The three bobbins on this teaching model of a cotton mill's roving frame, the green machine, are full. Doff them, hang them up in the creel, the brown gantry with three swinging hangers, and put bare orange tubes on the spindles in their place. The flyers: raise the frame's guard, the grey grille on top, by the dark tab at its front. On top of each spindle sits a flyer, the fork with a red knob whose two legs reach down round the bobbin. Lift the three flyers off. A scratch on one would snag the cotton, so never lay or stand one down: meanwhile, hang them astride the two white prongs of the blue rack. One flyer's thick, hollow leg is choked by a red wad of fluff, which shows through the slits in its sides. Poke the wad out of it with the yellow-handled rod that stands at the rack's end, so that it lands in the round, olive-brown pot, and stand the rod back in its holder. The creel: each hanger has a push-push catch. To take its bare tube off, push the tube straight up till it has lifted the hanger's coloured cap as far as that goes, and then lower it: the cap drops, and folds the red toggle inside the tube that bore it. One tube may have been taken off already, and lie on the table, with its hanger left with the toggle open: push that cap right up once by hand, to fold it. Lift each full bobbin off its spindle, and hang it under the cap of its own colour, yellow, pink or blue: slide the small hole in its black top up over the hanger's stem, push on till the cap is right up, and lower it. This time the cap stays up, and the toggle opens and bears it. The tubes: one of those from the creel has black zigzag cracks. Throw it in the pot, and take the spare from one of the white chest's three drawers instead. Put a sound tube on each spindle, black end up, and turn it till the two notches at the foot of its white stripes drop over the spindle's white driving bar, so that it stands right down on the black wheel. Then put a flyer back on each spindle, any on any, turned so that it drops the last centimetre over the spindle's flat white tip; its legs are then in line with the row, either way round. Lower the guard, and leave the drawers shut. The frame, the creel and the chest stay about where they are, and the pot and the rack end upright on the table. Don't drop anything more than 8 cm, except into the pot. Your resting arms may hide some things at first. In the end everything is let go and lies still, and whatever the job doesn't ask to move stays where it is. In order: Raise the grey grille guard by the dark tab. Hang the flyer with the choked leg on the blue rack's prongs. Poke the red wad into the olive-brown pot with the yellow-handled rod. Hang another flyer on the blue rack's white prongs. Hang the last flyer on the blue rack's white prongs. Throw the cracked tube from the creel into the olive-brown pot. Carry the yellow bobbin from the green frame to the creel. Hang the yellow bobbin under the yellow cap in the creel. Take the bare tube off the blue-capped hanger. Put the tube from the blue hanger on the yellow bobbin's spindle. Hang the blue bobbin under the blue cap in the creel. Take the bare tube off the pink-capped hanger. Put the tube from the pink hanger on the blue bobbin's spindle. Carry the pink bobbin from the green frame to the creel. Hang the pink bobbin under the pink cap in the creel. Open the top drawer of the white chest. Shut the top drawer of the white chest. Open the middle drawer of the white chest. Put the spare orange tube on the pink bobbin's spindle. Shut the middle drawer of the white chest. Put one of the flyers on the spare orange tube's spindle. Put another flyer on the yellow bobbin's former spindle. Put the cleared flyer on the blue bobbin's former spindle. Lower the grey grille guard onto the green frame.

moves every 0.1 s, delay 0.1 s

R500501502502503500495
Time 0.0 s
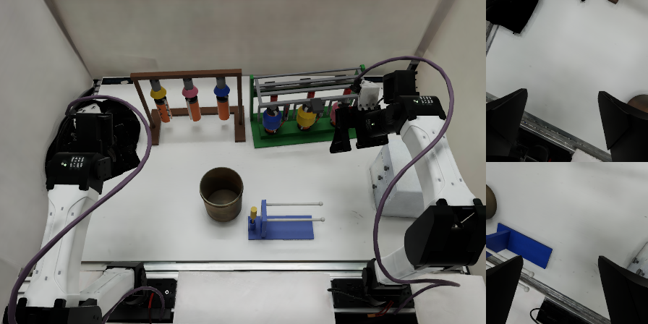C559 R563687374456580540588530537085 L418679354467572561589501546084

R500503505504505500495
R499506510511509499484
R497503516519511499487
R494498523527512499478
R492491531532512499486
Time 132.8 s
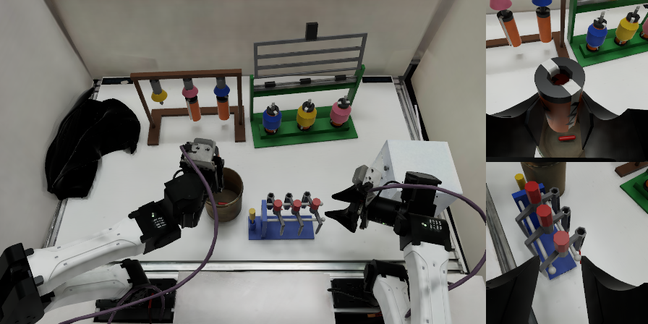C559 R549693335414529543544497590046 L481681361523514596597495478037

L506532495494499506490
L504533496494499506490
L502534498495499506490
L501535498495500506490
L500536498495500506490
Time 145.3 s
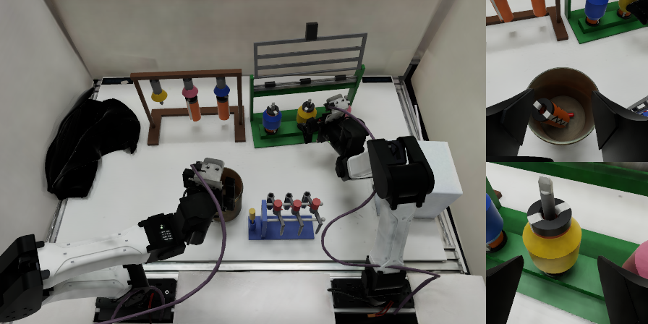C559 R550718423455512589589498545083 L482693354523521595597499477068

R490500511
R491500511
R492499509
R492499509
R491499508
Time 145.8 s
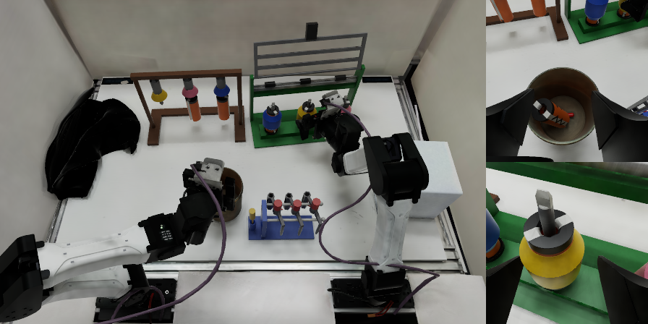C559 R549719426456512589589498545083 L482693354523521595597499477068

R491498508
R492498506
R494498504
R495498503
R495498502
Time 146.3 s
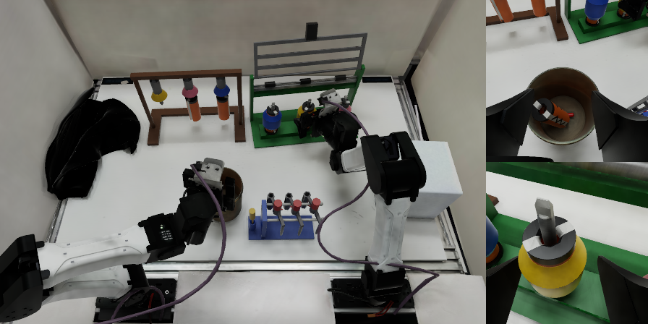C559 R548719428456513589589498545083 L482693354523521595597499477068

R495498502
R495498502
R497498501501500500460
R499499501501500500460
R500500500500500500460
R501500500500500500460
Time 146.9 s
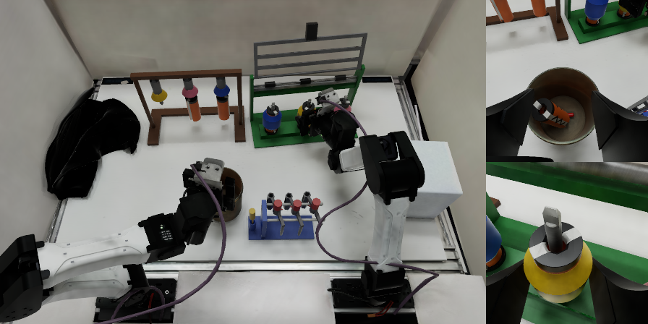C559 R546719428456512589589498545060 L482693354523521595597499477068

R501500500500500500460
R501500500501500500460
hold
hold
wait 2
R500497500502500500508
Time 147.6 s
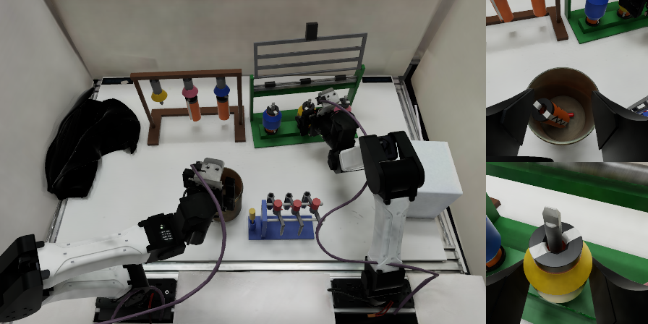C559 R546719428456512589589498545060 L482693354523521595597499477068

R501493500
R501488500503500500500
R500482500504500500500
R501480500504500500500
R500478500504500500500
R500478500504500500500
R500478500504500500500
R500478500504500500500
R500478500504500500500
R500479500504500500500
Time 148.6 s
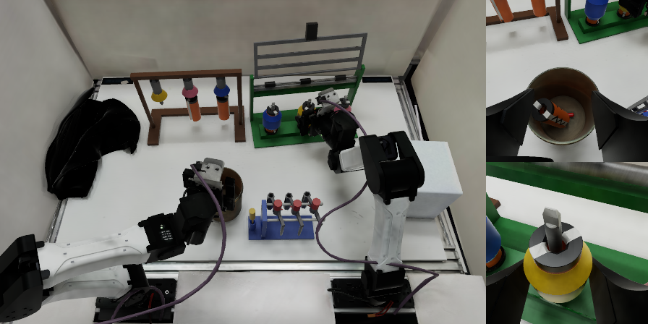C559 R546718428456511589589498545060 L482693354523521595597499477068

R500483500503500500500
R500491500
hold
R500505499
R500506499
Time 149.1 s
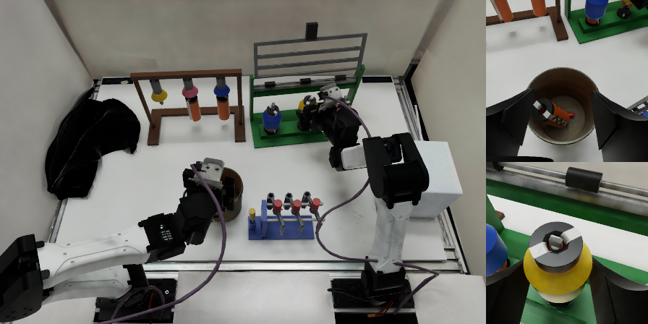C559 R546712428456508589589497545060 L482693354523521595597499477068

R500505500
R500505500
R500504500
R500504500
R500504500
R500504500
R500503500
R500503500
R500503500
R500503500
R500503500
R500503500
R500503500
R500503500
R500503500
R500496500499500500490
R500489500
R500472499
R500452500
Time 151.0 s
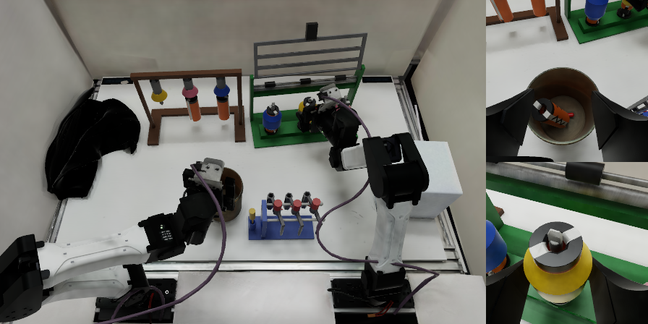C559 R546715428456512589589498545060 L482693354523521595597499477068

R500425501502500501490
R500426502505500501490
R500420501504500501490
R501432498
R501438497
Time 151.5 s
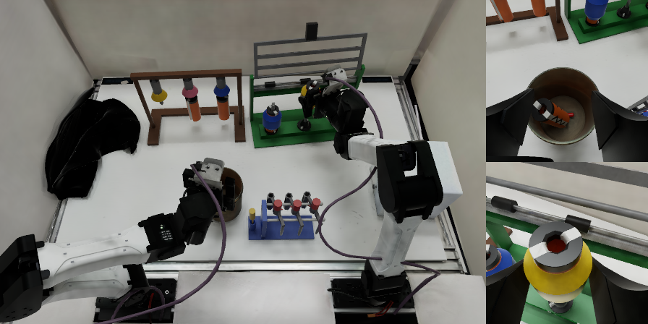C559 R546694429456510589589498545060 L482693354523521595597499477068

R501440495498500500490
R500443494
R492458489500500499490
R484472485500499499490
R471483480501497498490
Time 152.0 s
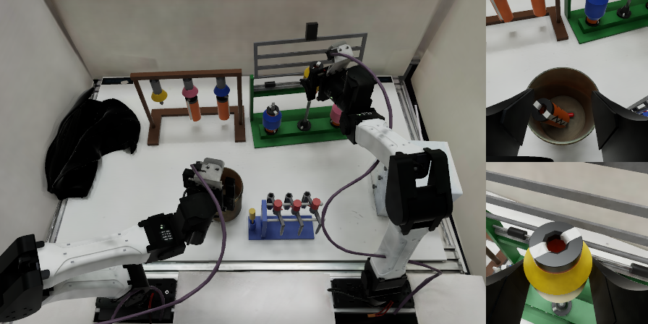C559 R545679429456512589590498544060 L482693354523521595597499477068

R462486477502495498490
R466485478504495499490
R467487476504495500490
R469490476505494500490
R466490476505494500490
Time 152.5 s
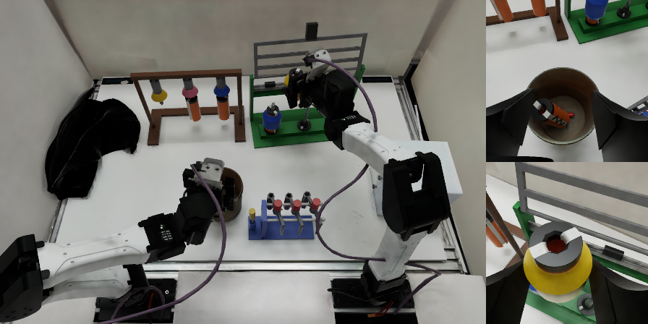C559 R530681422449516585586497552060 L482693354523521595597499477068

R471486480506494501490
R470485482507494502490
R470487483508493502490
R466493482508492502490
R471493484507493502490
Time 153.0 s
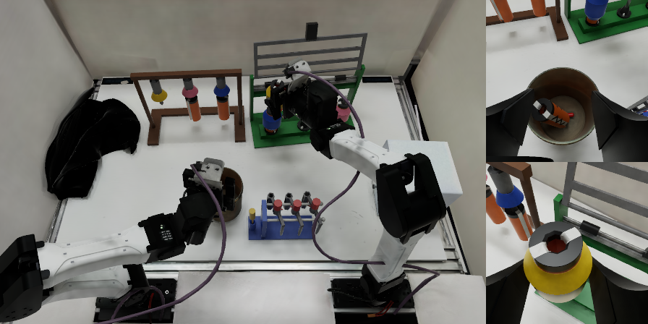C559 R516684415441516580580496560060 L482693354523521595597499477068

R470501487506492502490
R470509489505492502490
R466518490504491502490
R470519490502491502490
R470520490502491502490
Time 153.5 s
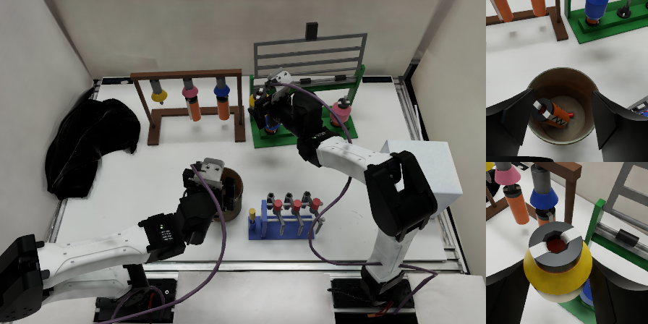C559 R504690410434514574574495567060 L482693354523521595597499477068

R470518492503490503490
R466520492504489503490
R471517492503490503490
R469517493503489503490
R468513495504489504490
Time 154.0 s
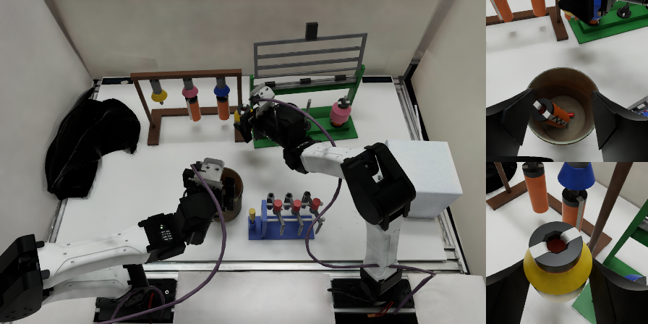C559 R494702408428516567568496574060 L482693354523521595597499477068

R464513497504488505490
R469506498504489505490
R466503500504489506490
R464499503504488506490
R458500507505488507490
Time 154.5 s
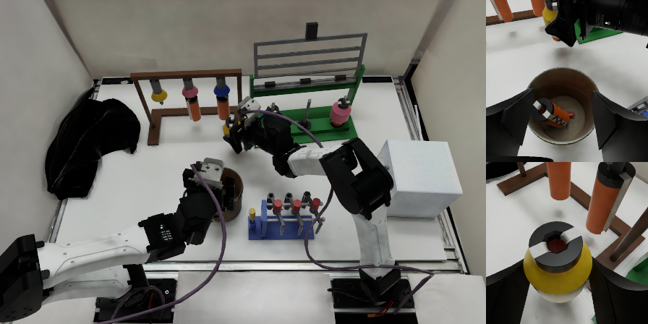C559 R484713408421517559560497580060 L482693354523521595597499477068

R454505507503487506490
R455506505501487505490
R465499503501490504490
R473499503500492504490
R479502502499494503490
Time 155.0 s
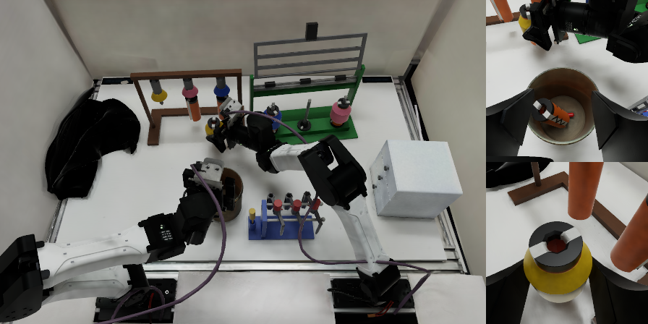C559 R470718411415513551551497586060 L482693354523521595597499477068

R483503502499495503490
R488510499498496502490
R492511496498497501490
R494508497499497502490
R494501498500497503490
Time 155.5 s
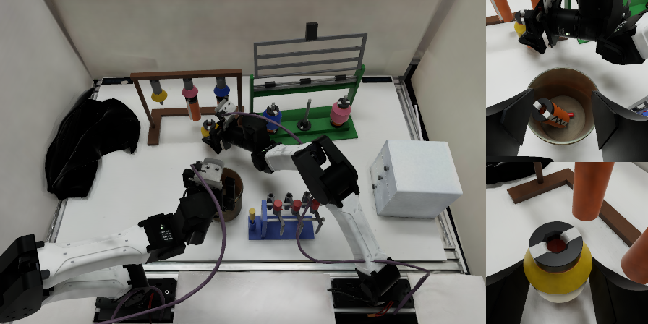C559 R468725412414515549549498587060 L482693354523521595597499477068

R494498499501497504490
R494495499502498504490
R493494499502498504490
R494497499501498504490
R494500499501498504490
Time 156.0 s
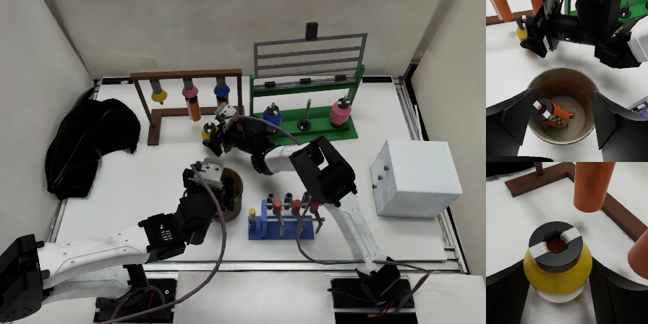C559 R467727412414515549549498587060 L482693354523521595597499477068

R494501498501498503490
R495501498500498503490
R496501497499498502490
R496501497499498502490
R496501497499498502490
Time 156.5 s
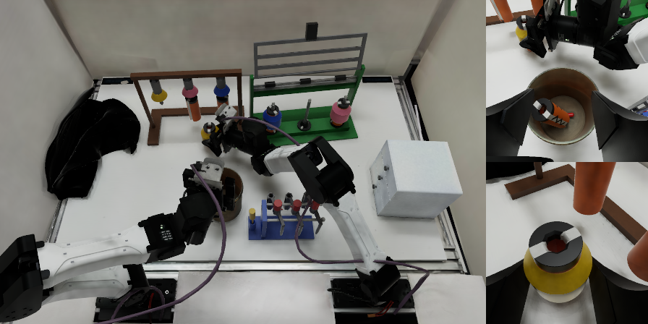C559 R467727413414512549549497587060 L482693354523521595597499477068

R496501497499498502490
R496501497498498501490
R497501497
R497501497
R498501497
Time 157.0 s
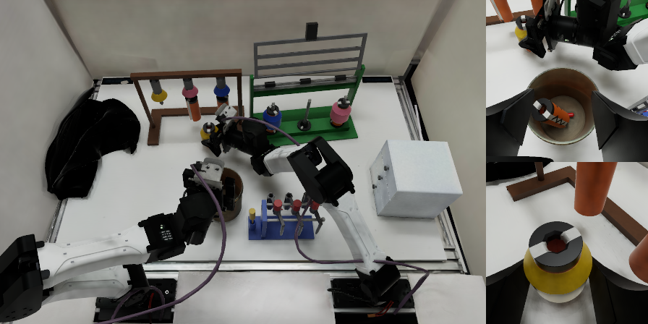C559 R466727413413511549549498587060 L482693354523521595597499477068

R498501498
hold
hold
hold
hold
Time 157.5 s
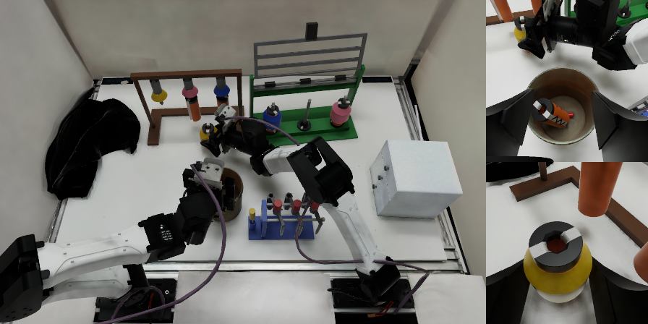C559 R466727412413511548548499588060 L482693354523521595597499477068

hold
R501501500500500500526
R501501500500500500526
R501501500500500500522
hold
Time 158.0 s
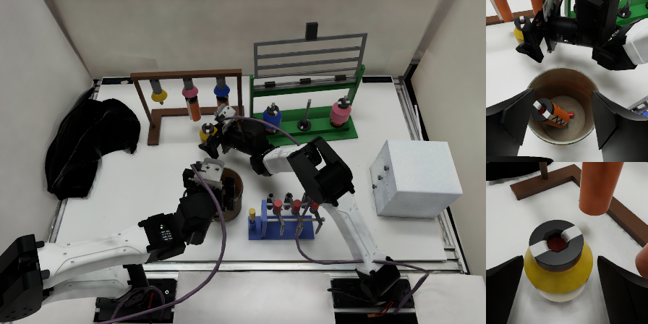C559 R466727412413512547547499588084 L482693354523521595597499477068

R501499501
R501499501
R501499501
hold
R501499501
R501499501
R501499501
hold
R501498501
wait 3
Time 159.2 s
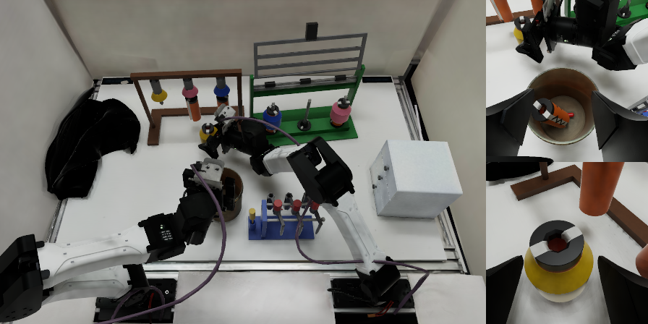C559 R466727412413512547547499588084 L482693354523521595597499477068

hold
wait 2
R506499497 L503498501500507502500
R510497494 L507495502499513503500
R521493487500499500500 L505490510501520503500
R528481484 L502486518502523503500
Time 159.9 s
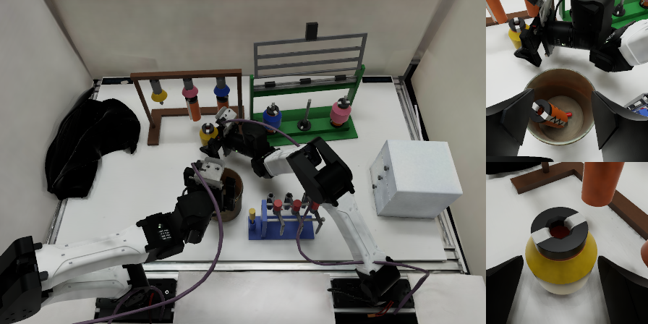C559 R469733407413516546547501588084 L482691356531521593595499468068

R532460484504498502500 L500488528504524502506
R535447489504500502500 L504491533504525500506
R525448496506500503500 L510495523504523500500
R521445497505500502500 L512499523504522499500
R521447496503500500500 L510498525506522498500
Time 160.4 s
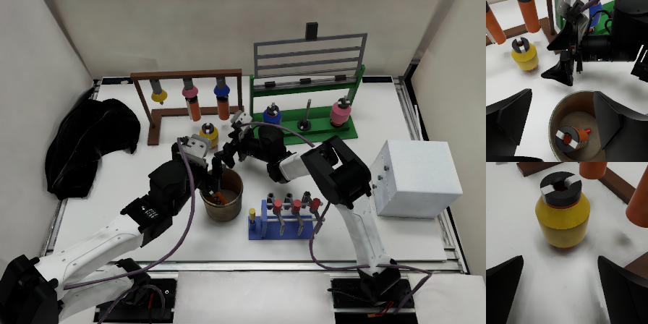C559 R480724405413515547548501588084 L478691367544522587589499455073

R523453494 L506497529507519497500
R527455493500502498500 L498500533507518498506
R532458495500504497500 L498499531509520497506
R535468494498505496500 L497497531510520497505
R529472495499506497500 L492497532510518496500
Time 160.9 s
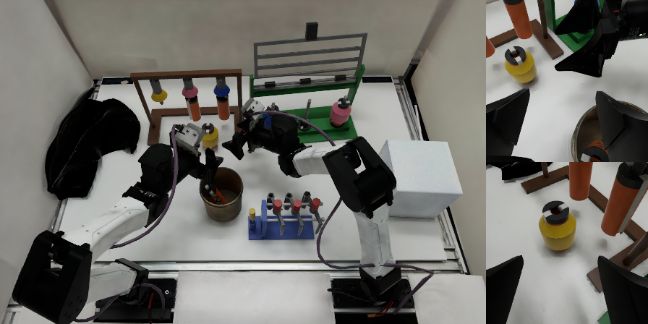C559 R489710402415516550551501586084 L473699380557522579582496443079

R523474495500507498500 L492495530511518497500
R518476494501507499500 L489492531513518497500
R515481496501507499500 L492487525513515497500
R512481497501506500500 L491494523513515498505
R510482497502505501500 L490500521512516498505
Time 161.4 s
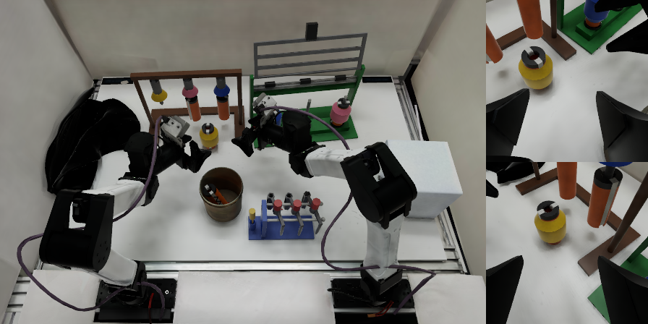C559 R495704401418516555556501583084 L466706389567518572574494433080

R510484495502504501500 L485508525511516499500
R509485495502503501500 L486507521510514499500
R509482495503503502500 L493509518510512500500
R509479495504503502500 L499510517510511500500
R510479495504503503500 L500514519509509500500
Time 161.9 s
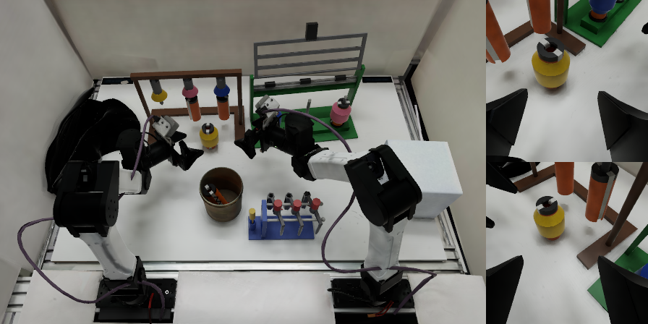C559 R497705399419517556557501582084 L460714396575514564566494425083

R508477497505503503500 L498513518507507500500
R508477498505503503500 L499509515507505501500
R508478498505503503500 L502503514508504501500
R508479498505503503500 L504503513508504501500
R507479498505502503500 L504505511506504501500
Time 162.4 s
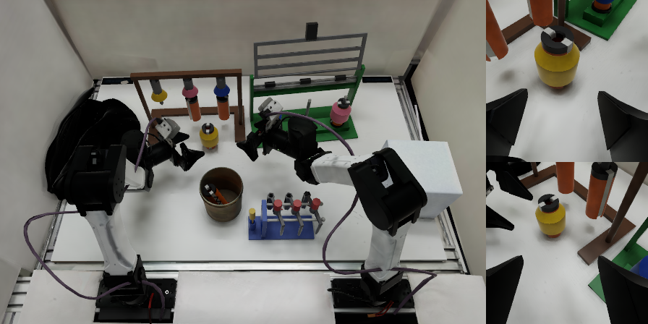C559 R499704397420516557558500581084 L460722401578512562563495422083

R506479499504502503500 L505504509505504501500
R506480499504502502500 L504500508505503501500
R505481499504502502500 L504500508505503501500
R504481499504502502500 L505501508505503501500
R504482501504502502500 L506504508505503501500
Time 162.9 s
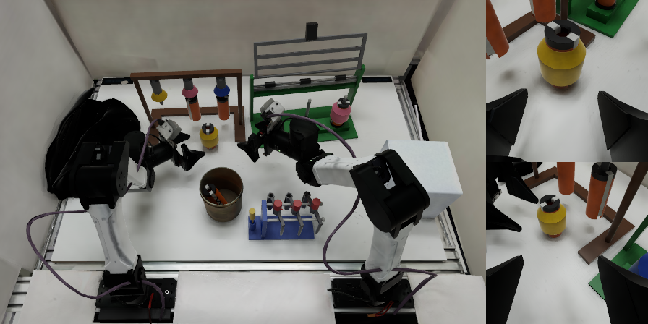C559 R499703396420515558558500581084 L460725402578512562562495422083

R504482501503502502500 L507503507504503501500
R505482501503502502500 L506500506504503501500
R504484501503502502500 L505497506504503501500
R502490501 L504495506505503501500
R502498501 L504496505504503501500
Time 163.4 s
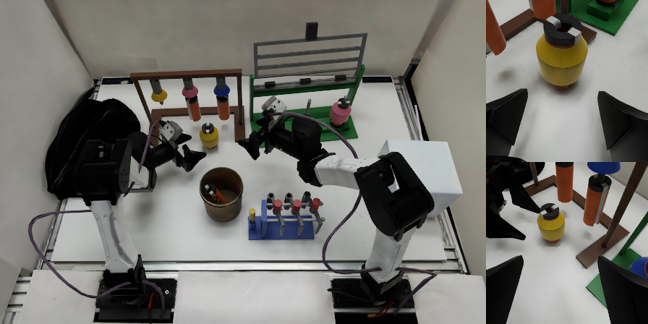C559 R500698396420510559559498581084 L461726403578512561562496422083

R501504501 L504497504504503501500
R501505500 L504498503503502501500
R500504500 L503499501
R500504500 L502500500
R500503500
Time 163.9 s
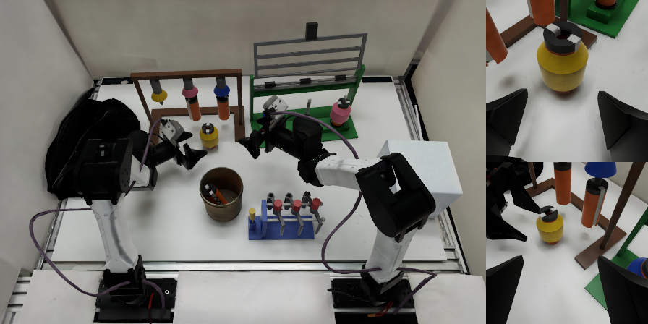C559 R500698396420511560560498580084 L462725404579511560560499420083

R500503500
R500503500
R500503500
R500503500
R500503500
R500503500
R499503500
R499502500
R499502500
R499502500
R499502500
R499502500
R499502500
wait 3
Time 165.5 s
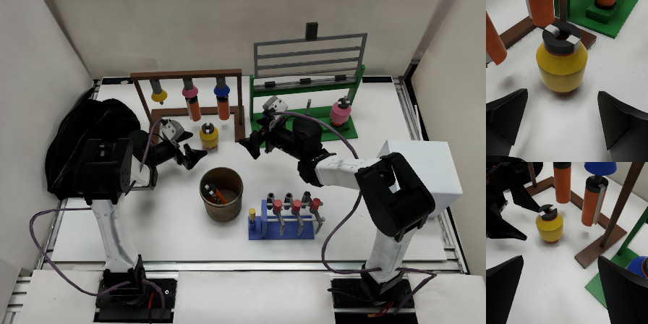C559 R500699396420511560560499580084 L462725404579510560560499420083

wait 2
L503501505
L506502509499498500500
L513503514
L517504515
L516504514
L512505512498498499500
